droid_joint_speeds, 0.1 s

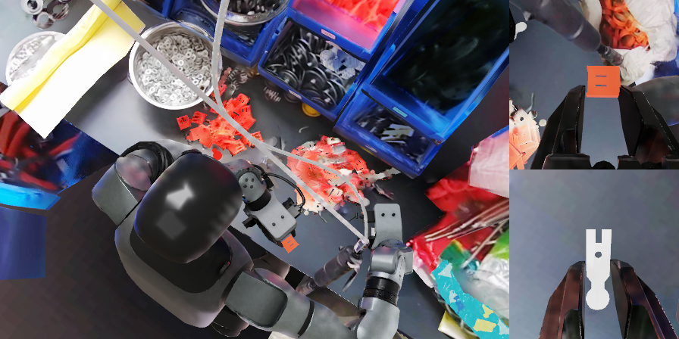R joints -28 -70 32 -1 41 51 32, 225 -276 14, 18 15 -97, 57 -82 -2, 17. L joints -43 12 -56 -37 2 74 -52, 113 -119 101, -21 -74 -64, -97 25 2, 25. Camera 34 -104 1324, 12 9 -99, 60 -80 0

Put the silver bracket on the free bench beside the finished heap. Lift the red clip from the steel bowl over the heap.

[-0.01, -0.03, -0.02, 0.00, 0.03, 0.00, 0.03, 0.89, 0.00, 0.00, 0.00, 0.00, 0.00, 0.00, 0.00, 0.78]
